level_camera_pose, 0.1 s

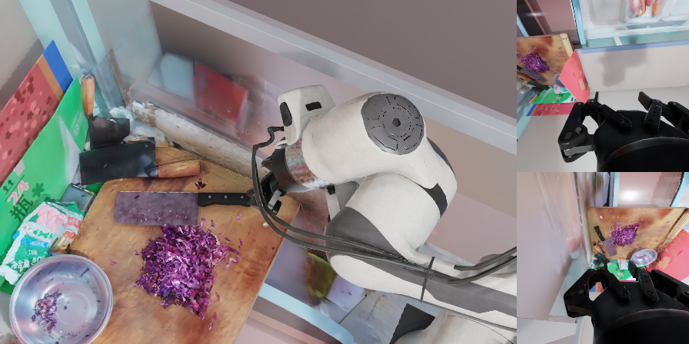R 6 895 390, -40 90 20, -42 1 -91, 51. L -255 851 -179, -45 87 21, -47 -3 -88, 88. Camera 1250, 0 91 41, 100 0 0
R501724348460590520458501409051 L436713205455587521453497412088

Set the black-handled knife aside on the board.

R496733354466593516465503406050
